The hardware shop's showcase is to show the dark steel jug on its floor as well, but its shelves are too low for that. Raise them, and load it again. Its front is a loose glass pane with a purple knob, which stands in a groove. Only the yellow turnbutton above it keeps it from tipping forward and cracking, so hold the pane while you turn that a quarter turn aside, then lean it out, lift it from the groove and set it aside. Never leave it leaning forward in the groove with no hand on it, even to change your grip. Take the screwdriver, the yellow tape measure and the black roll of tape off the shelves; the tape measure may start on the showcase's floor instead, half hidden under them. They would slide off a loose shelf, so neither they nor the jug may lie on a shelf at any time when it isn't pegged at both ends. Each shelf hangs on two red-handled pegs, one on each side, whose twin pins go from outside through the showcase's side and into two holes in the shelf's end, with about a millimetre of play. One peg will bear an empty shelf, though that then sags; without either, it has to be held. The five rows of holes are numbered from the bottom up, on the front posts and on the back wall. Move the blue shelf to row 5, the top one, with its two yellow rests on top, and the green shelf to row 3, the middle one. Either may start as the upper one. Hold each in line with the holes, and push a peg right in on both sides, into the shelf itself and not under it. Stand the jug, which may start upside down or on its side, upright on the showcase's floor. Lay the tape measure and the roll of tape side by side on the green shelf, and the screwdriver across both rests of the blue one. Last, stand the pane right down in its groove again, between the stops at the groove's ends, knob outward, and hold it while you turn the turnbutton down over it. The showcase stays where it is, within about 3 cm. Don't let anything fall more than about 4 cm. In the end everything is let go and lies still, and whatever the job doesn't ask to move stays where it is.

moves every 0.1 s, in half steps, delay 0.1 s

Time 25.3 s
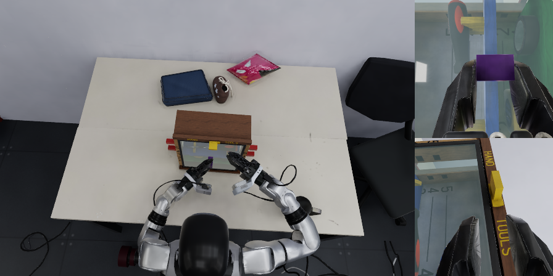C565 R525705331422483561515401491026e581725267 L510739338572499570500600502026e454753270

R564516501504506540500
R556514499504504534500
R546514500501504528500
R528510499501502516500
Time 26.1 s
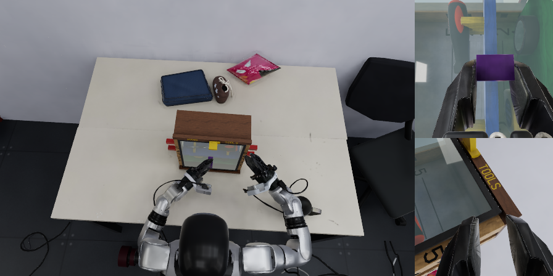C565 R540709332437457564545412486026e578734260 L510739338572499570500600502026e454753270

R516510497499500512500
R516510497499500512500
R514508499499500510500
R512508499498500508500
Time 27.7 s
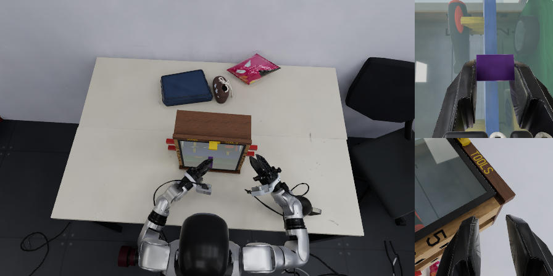C565 R545711332442451565554417485026e577736259 L510739338572498570500600503026e454754270

L499502486516500499490
L501502484516500499490
L501504484518500499490
L501504484516500499490
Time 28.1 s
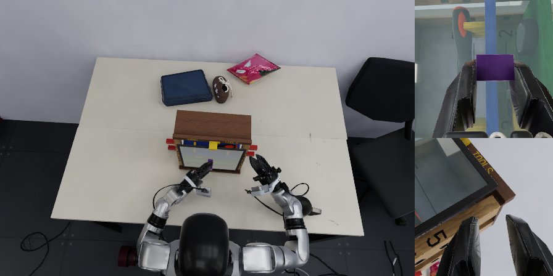C565 R545711332442451565554417485026e577736259 L510739335572492569501599511026e453754267

L499500486516500499490
L499498486516500499490
L499492488512500499490
L502486492508500500490
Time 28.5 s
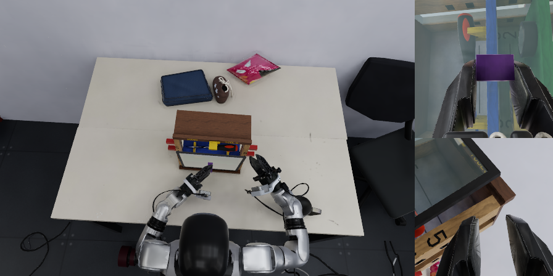C565 R545711332442451565554417485026e577736259 L510740333572486568501598519026e453754265

L502482496
L500476494
L498472492
L498472492
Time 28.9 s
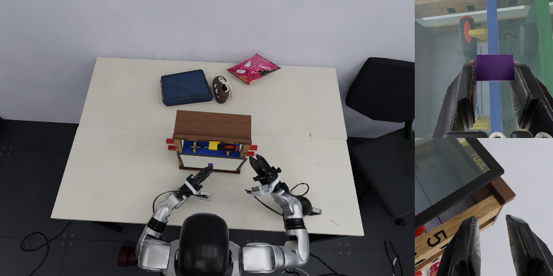C565 R545711332442451565554417485026e577736259 L510739332572487568500598520026e453754264

L498478494
L496484500
L494486500
L494486500
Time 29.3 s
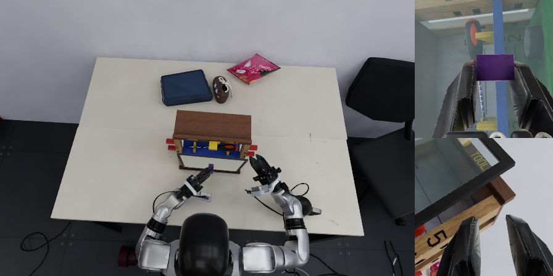C565 R545711332442451565554417485026e577736259 L510737331573486567500598520026e452754264

L494486500
L498490502
L498494502
L498496500
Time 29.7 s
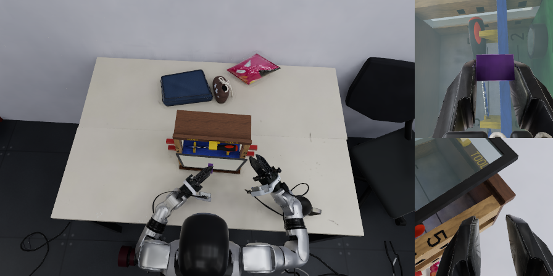C565 R545711332442451565554417485026e577736259 L510736331572485567501598521026e452754264

hold
hold
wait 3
L499496482
L498492462
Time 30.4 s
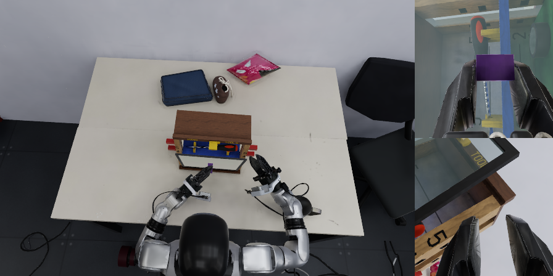C565 R545711332442451565554417485026e577736259 L509736331572484568501598522026e452754263

L488490459
L480490467
L455496476502498502490
L435498477502496500490
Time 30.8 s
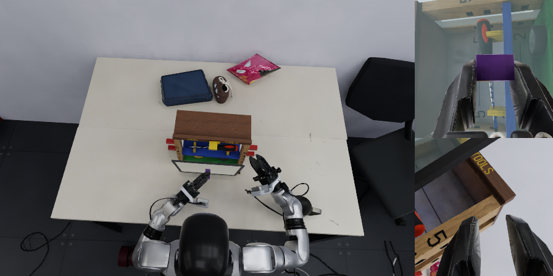C565 R545711332442451565554417485026e577736259 L506735325572484568501598521026e450754257

L447498485
L445494487502496498490
L437496485
L419502482502496498490
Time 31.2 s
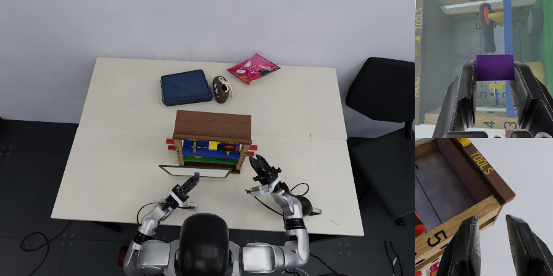C565 R545711332442451565554417485026e577736259 L496735322570484570501598522026e443751251

L445496489
L443498491502494498490
L435500487
L415506482500494500490
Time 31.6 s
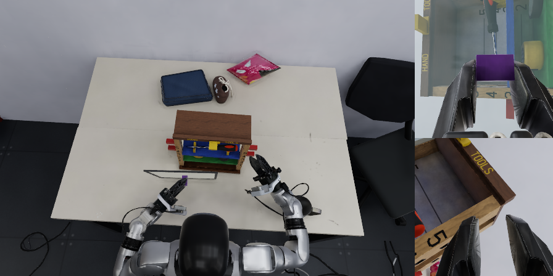C565 R545711332442451565554417485026e577736259 L486734319568482571502597523026e438746246

L439502491
R504502500490500505500 L437498491500494498490
R508506500483498511500 L429500490498492498490
R510506499477498515500 L411504486498490500490
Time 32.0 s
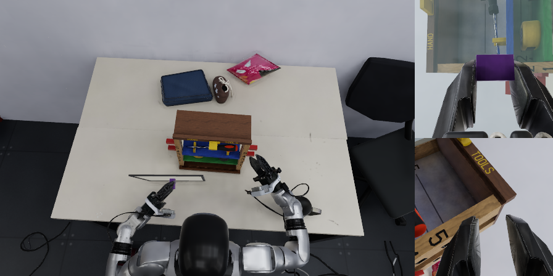C565 R545712332442452566555417488026e577735259 L475735316566481572502597524026e434740241

R508502502485500511500 L438500493500492498490
R508504500483500511500 L436498499496488498490
R510506499479500513500 L426498502490482495490
R512506499475498515500 L408498503486478495490
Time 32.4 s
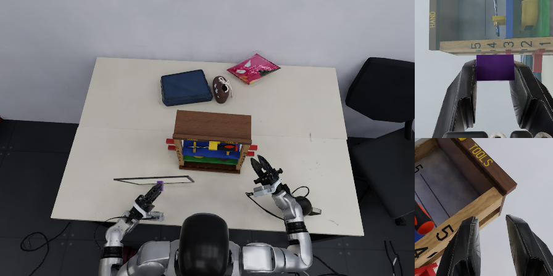C565 R546713331445456571560420498026e578734256 L464735315562481576503597522026e432736238

R514506499471498519500 L404492509484470493490
R516508499467498522500 L405488517480466491490
R518510499463498524500 L409488523475460489490
R520506499463498524500 L413488526475460489490
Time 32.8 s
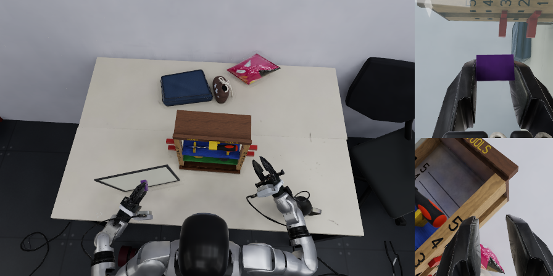C565 R548716330449467579569430516026e581730251 L448734317546488588506599510026e430730235

R520506499463500524500 L423486528475460489490
R520506499463500524500 L429484530474460491490
R520506499463500524500 L433486529474460491490
R520506501463498524500 L433486527474460491490
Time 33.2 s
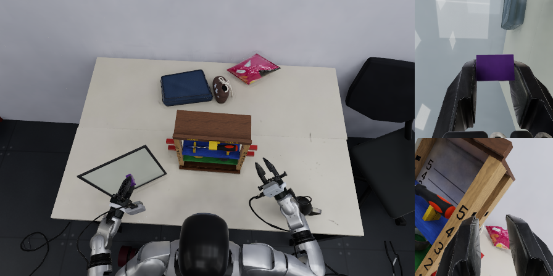C565 R551719329451478584577443529026e583725248 L438733321526499597511599498026e429727233

R520506499463498524500 L435488525473462489490
R520508499463500524500 L435488523473462489490
R520508499465500524500 L439492519473464483490
R520506499465500522500 L441494515475464481490
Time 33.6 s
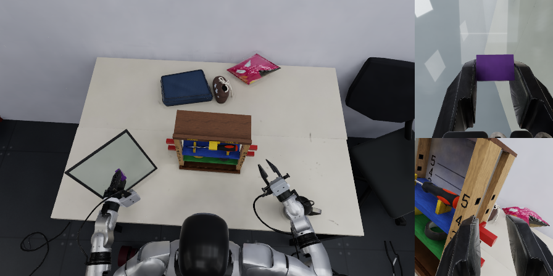C565 R553722328452493588584466543026e584718246 L427732326503515599523596484026e428725235

R522506499465500522500 L446498507477468475490
R522506499463498522500 L448500503479470473490
R522504499465498524500 L452502498481474471490
R524506501463500522500 L456502498481476471490
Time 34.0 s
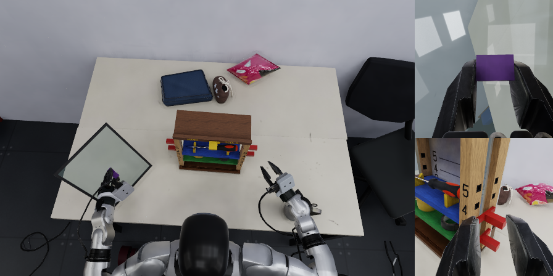C565 R555724327451505587586486549026e585713245 L421733327492528596542588477026e426724237

R520502501477502515500 L460504494482476469490
R514496503490504506500 L460504492484476467490
R512494503 L459506490486478467490
R512496503 L461504490488478467490
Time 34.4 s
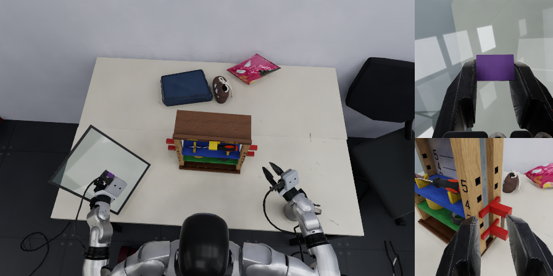C565 R557724326450512585586500551026e585710245 L416737325488542590566571475026e426724239

R510498503 L463504488488480465490
R510498503 L465504488488480465490
R510498501 L467506488488480465490
R508498502 L467506488490480464490
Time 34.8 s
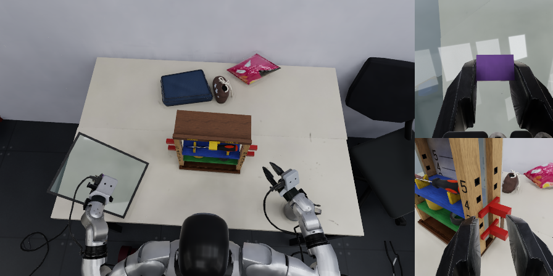C565 R557724326450512586586500550026e585710245 L413740323490551585581554478026e425725241

R504500502 L469508490490482462490
L470508492490482462490
L474514495488482463490
L476518497486482465490
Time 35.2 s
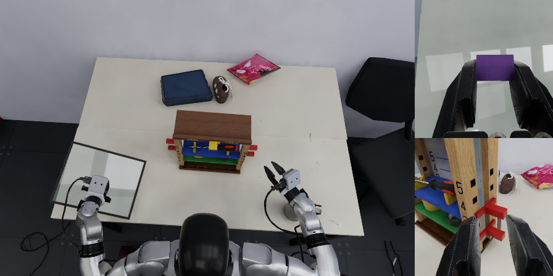C565 R558724327451512586587500549026e585710244 L410744321495559580594530484026e425726243

L485534511484486467490
L493550518482488467490
L504558532483494477490
L508562538483500487490
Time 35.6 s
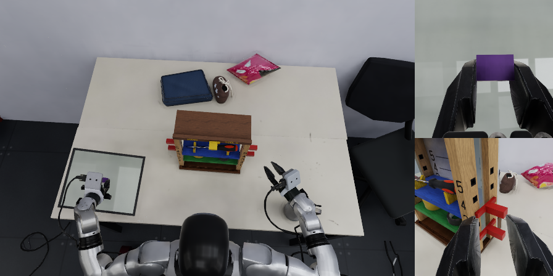C565 R558724327451512586587500549026e585710244 L410752324502567575599508490026e424726249

L510560538486504495490
L508552534488504499490
L501540526490502501490
L493532518494502504490
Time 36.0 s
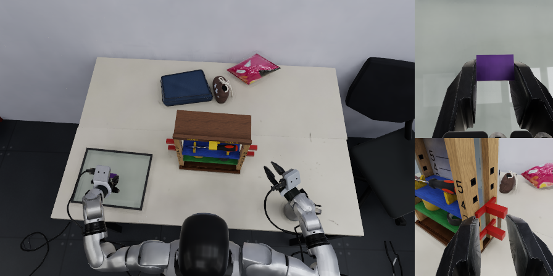C565 R558724327451512586587500549026e585710245 L415763331510573568599499487026e424729258

L489526511496500504490
L488520509
L488508507
L486502507
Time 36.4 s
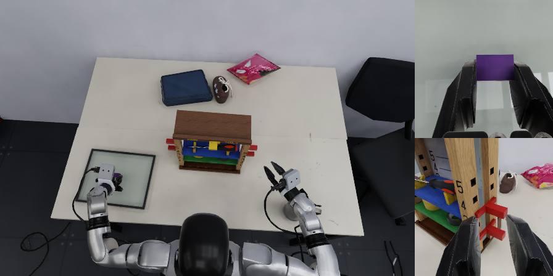C565 R558724327451512586587500549026e585710245 L415769332510575565599498487026e425730261

L484500505
L486504503
L486502501
L488506501
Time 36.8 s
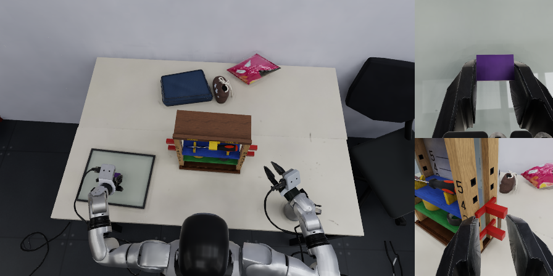C565 R558724327451512586587500549026e585710245 L415770333508574566599500487026e426731261

L490510499
L490508499
L492506496
L494504494
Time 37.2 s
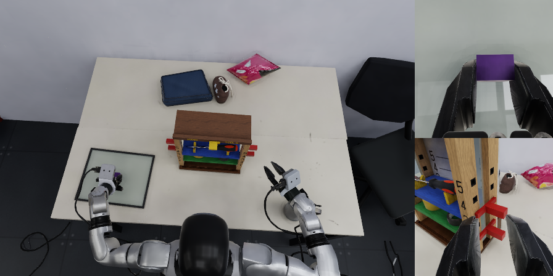C565 R558724327451512586587500549026e585710245 L414771334507574567599502487026e426731261

L494504494
L494504494
L494504492
L494504492
L494504492
R482514503500508500540 L494504492498500498521
R462528508498518500540 L494502494498500498521
